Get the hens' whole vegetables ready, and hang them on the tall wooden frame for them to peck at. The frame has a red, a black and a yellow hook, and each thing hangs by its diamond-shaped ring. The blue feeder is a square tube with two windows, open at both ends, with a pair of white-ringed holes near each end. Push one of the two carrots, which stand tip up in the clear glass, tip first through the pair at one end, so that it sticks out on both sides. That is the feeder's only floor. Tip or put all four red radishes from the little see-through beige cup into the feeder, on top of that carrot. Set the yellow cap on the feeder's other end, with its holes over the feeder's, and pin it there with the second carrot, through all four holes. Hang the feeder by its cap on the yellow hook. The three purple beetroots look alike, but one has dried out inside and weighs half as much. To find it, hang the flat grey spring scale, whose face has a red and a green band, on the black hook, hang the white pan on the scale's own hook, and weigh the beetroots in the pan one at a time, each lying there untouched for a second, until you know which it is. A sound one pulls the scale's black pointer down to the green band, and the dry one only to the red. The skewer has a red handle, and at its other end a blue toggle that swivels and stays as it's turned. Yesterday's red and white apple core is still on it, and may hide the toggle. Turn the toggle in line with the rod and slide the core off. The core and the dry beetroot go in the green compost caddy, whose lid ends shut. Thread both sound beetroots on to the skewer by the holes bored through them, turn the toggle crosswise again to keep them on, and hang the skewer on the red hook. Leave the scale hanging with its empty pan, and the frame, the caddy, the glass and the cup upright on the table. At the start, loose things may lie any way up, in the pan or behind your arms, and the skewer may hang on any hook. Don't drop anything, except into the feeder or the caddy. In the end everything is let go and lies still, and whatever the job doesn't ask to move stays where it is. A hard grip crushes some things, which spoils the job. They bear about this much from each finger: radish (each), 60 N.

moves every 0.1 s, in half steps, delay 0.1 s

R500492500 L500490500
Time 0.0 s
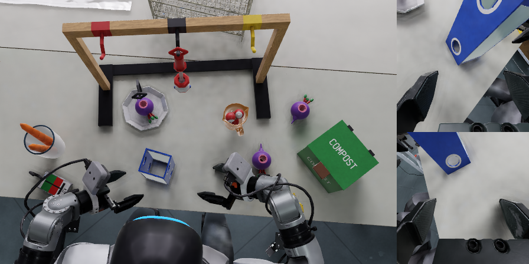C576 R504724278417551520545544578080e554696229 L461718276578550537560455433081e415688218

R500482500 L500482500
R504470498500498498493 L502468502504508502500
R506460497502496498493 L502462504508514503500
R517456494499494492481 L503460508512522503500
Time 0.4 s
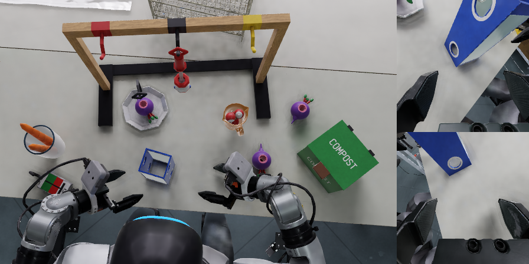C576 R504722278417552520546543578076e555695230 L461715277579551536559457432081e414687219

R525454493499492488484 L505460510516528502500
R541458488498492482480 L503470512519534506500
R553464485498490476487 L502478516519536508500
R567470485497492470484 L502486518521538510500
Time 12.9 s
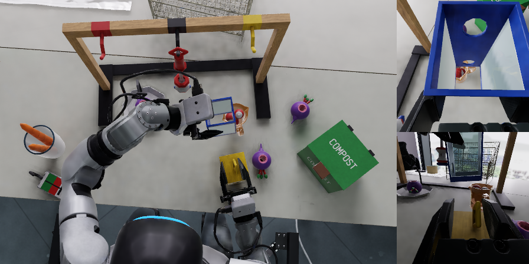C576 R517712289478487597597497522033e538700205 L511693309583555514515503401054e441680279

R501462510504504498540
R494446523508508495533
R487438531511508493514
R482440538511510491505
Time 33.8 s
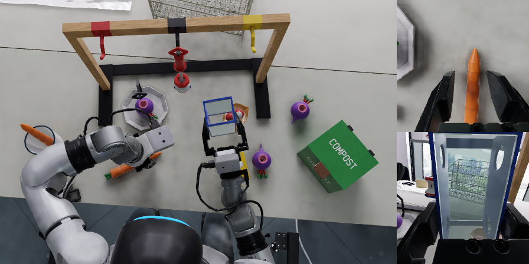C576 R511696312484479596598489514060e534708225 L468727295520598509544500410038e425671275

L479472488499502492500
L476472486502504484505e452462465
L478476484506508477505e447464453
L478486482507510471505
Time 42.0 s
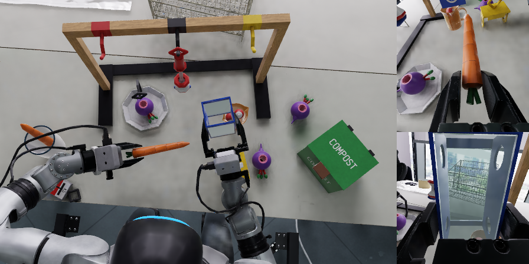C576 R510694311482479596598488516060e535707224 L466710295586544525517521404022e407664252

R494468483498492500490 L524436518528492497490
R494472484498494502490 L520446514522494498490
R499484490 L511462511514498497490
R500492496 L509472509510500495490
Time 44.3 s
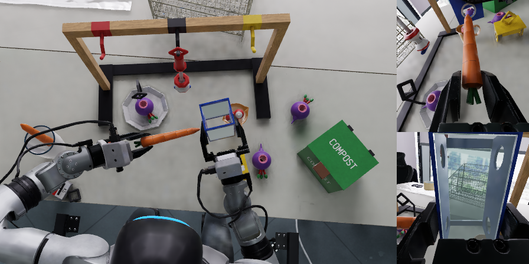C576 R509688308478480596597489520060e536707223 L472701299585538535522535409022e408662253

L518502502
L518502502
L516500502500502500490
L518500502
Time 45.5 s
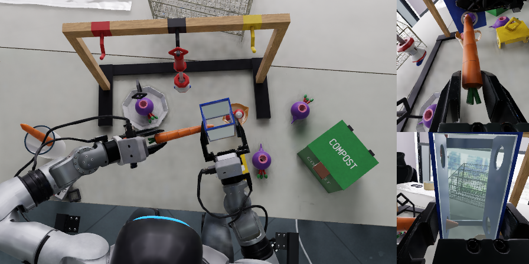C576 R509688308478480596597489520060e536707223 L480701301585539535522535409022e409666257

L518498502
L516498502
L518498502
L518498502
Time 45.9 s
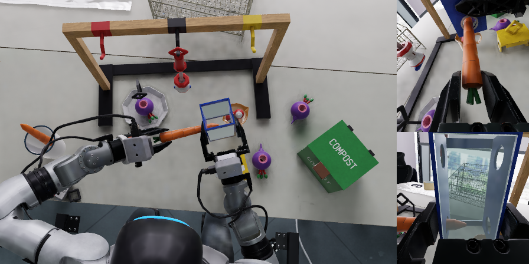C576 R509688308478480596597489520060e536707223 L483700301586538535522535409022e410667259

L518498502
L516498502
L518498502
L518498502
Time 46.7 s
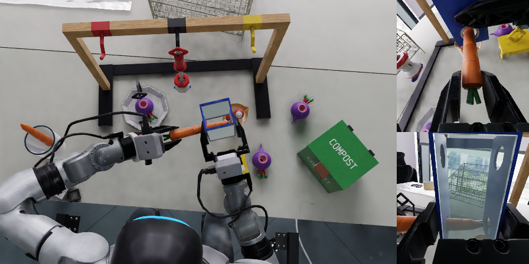C576 R509688308478480596597489520060e536707223 L489700302586538534521534409022e413669263

L518498502
L519498504
L519498504
L517500504
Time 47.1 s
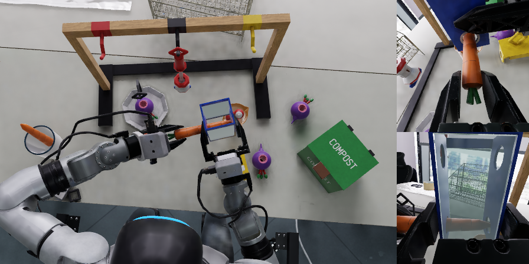C576 R509688308478480596597489520060e536707223 L491699303586538535522534409022e414670264

L517500504
L517500504
L519500504
L519500504
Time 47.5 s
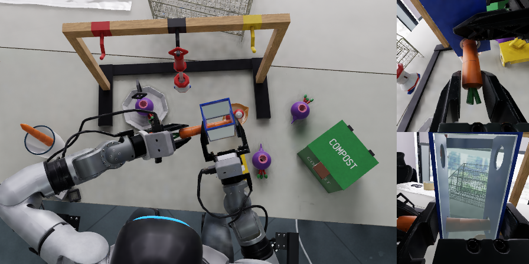C576 R509688308478480596597489520060e536707223 L494699303586538534522534409022e416671266

L515500505
L515500505
L517500504
L519500506
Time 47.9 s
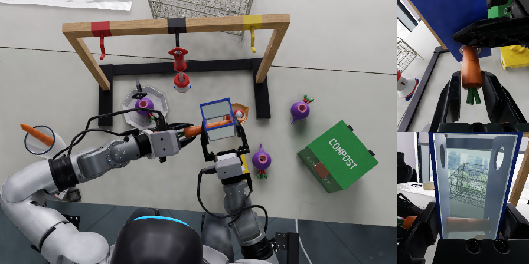C576 R510688308479480596597489520060e536707223 L497699304586538534522534409022e418672268

L515500505
L511500505
L511500505
L509500505
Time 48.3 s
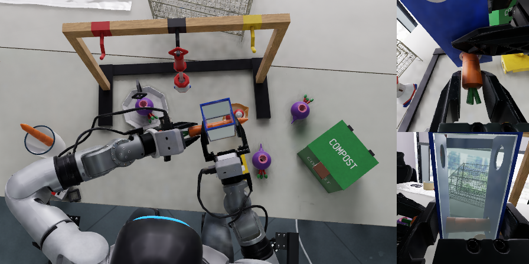C576 R510688308479481596597489520060e536707223 L499698304586538534521534408022e419673270

L504502504
L502502504
hold
hold
hold
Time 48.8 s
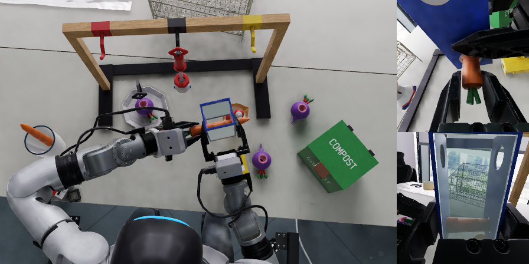C576 R510688308479481596597489520060e536707223 L500698304586538534521534408022e420673270

hold
hold
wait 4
L500500498500500500514
L500498498500500500505
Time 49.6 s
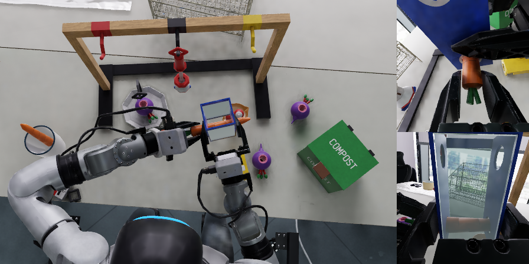C576 R510689308479481596597489519060e536707223 L500698304586538534521534408022e420673270

L500498496500502500515
R506502501 L503494492500504498509
R506502501 L503492492500504498508
R504502502 L503492492
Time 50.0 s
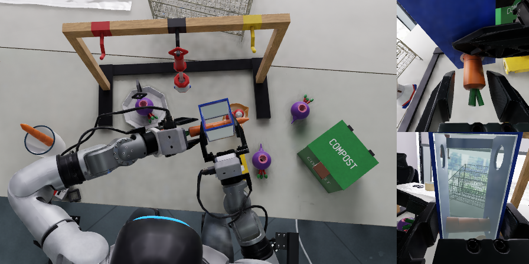C576 R509688308477480595597489521060e536707223 L500699305585539535522534409038e420673270

R504502502 L501492494
L501494494
L497492494500502498506
L495492492500502498506
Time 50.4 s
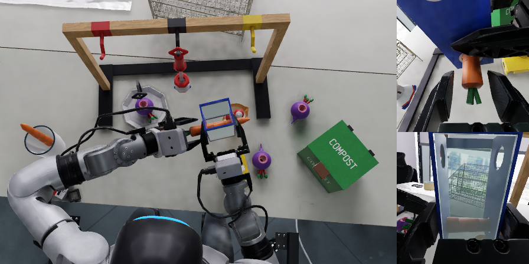C576 R509688308478480596597489520060e536707223 L500699304585539535522534409041e420673270

L487488489500502498506
L478484486
L474486485498500496510
L476488482495500494508
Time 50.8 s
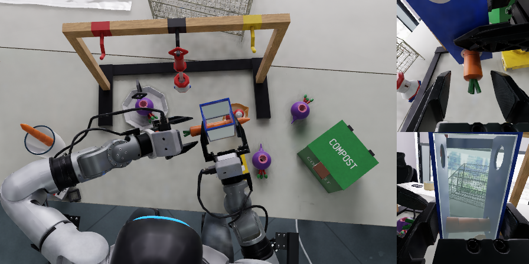C576 R509688308478480596597489520060e536707223 L496697304585539535522535409050e418671268

R508498497 L493508491491496489517
R517496492 L510522501486492485513
R531492485502498498490 L532542517482486482518
R540490480 L541556524480482482512
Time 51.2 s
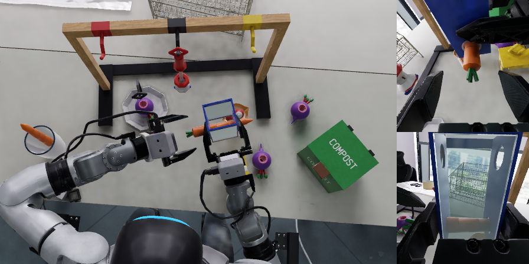C576 R512689308478481596597489520060e538706222 L496699303586536536527529408070e417673266

R540486482 L538554522482484484507
R548488479 L535554527484484486500
R556490478 L537554526486484485500
R558492478 L537552524486486485500
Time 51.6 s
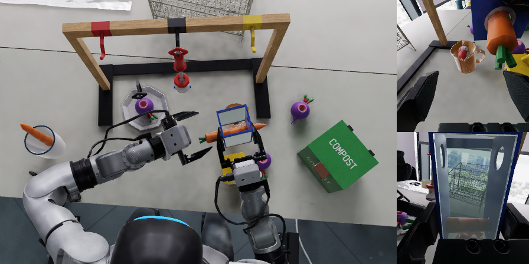C576 R519688304477481596597488521060e541703217 L504708307586531541538515409079e424683269

R541490486 L522536516491490491500
R535498488 L518528514493492491500
R533502491 L519526510493494491500
R533504491 L521526508493496491500
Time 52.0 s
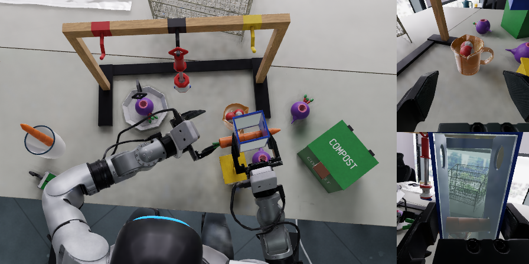C576 R526687301477480595597488521060e544701212 L509715310585528545545507411079e431690269

R529504493 L515522507493496493500
R525504493 L514518503493498493500
R519504494 L512512499495500494500
R517504494498502500490 L512510499497500494500
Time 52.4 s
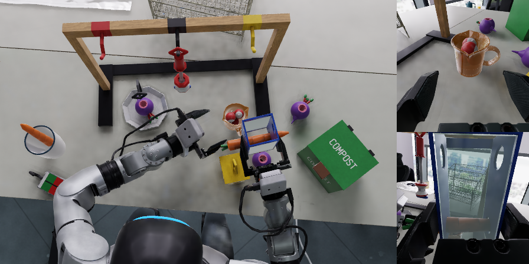C576 R530687300477480595597489521060e545699211 L511718312584526547548502412079e435693269

R518504496 L512510499497500494500
R520506496 L514510501497500494500
R520506496 L512508501497500494500
R516506496 L510504499
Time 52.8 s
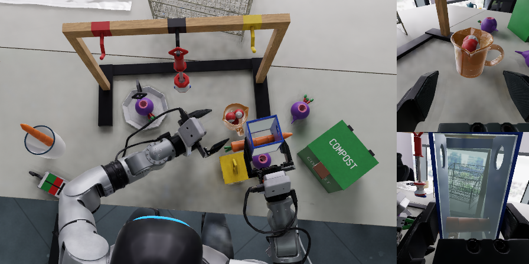C576 R532688299477480595597489521060e545699210 L513721313584525548550499413079e438694268

R510502497 L506500495
R506502499 L505498493
R506502499 L507498491
R504502500 L505498491
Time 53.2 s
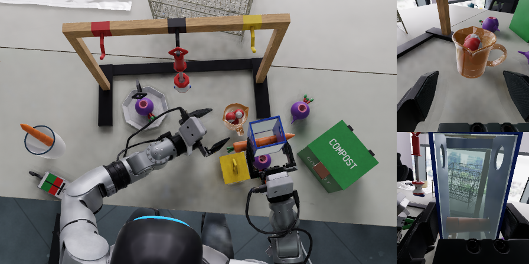C576 R533688299478480595597489520060e545698209 L513721314584525549550499414079e439695268

R504502500 L505498491
R504502500 L505498491
R504502500 L505498493
L504498496
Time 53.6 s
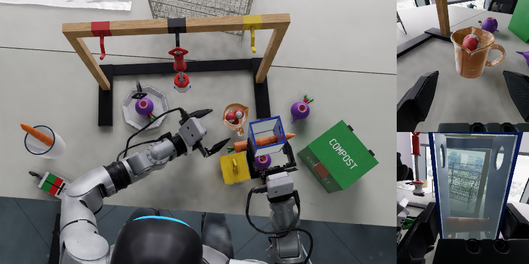C576 R534688299478480595597489521060e545698209 L513721314584524548550498413079e439695268

hold
hold
hold
hold
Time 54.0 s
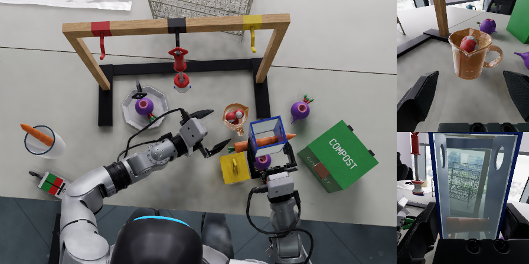C576 R534688299478480596597489520060e545698209 L514721313585524547549498413079e439695268

L504502502502498502500
L506502503506496503500
L513504509511492505500
L521504512513492507500
L524506520511492507500
L524504522511494505500
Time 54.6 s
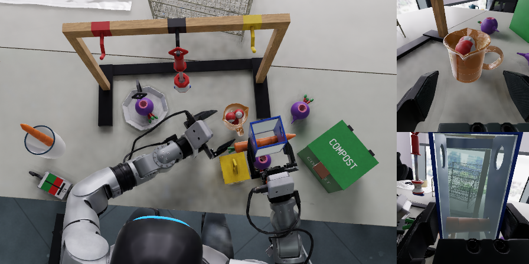C576 R534688299478480596597489520060e545698209 L516722313583524551552502414079e441696268

L520506520509494505500
L510504515506496503500
L507502513
L511500513
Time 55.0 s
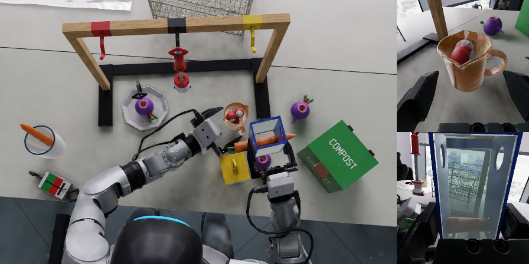C576 R534688299478480596597489520060e545698209 L520723316581523554554507416080e447696269

L514502515
L512502515
L509500513
L509498513
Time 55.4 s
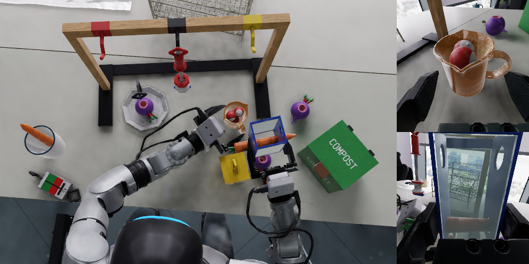C576 R534688299478480596597489520060e545698209 L522724317581523554554508416080e450696269

L505498510
L503498508
L501496506
L500496504
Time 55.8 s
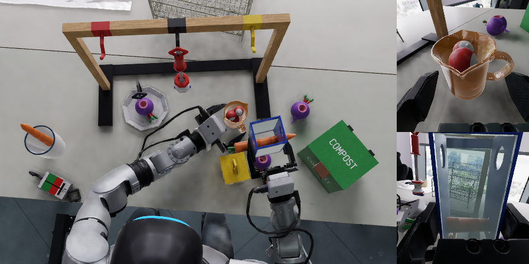C576 R534688299478480596597489520060e545698209 L523724318581523554554508416080e452696269

L502494504502500500460
L502494504502500500460
L502494504502500500460
L502494502500500500460
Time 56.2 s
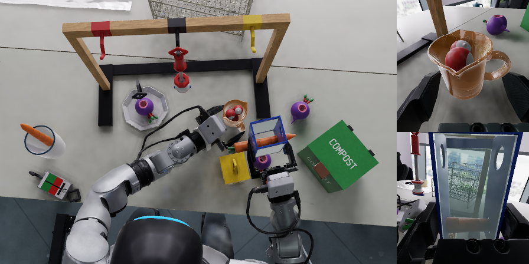C576 R534688299478480596597489520060e545698209 L523724318581524554554508416073e452696270

L502496502500500500460
hold
hold
hold
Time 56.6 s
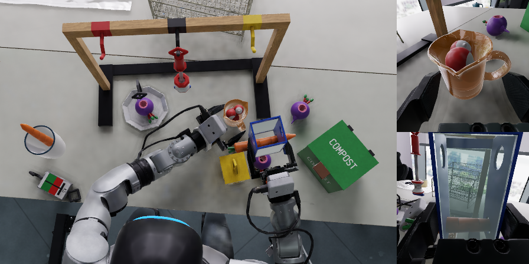C576 R534688299478480596597489520060e545698209 L523724319581524554554508416073e452696270

hold
L500498500500500500514
L500500500500500500506
hold
L498504500
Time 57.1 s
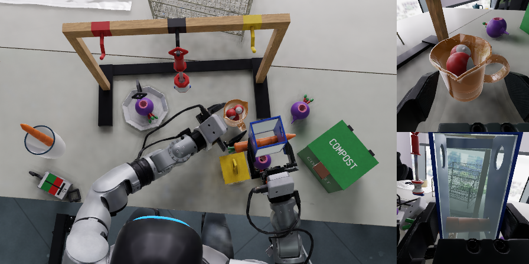C576 R534688299478480596597489520060e545698209 L524723319581523554554509416078e452696270

L498504500
L498504498
L498504498
L498504498
L498504498
hold
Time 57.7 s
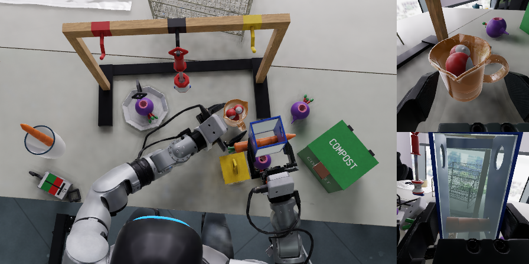C576 R534688299478480596597489520060e545698209 L524723319581523554554508416078e452696270

hold
L498502498
L496502496
L489502493496500496500
L483504488493500495500
L483502490491498495495
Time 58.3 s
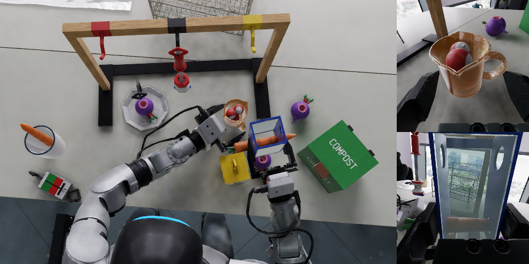C576 R534688299478480596597489520060e545698209 L522724318581524554554507416078e450696270

L487496493493500495495
L492496499493498495492
L492498503493498495495
L492500505496498496494
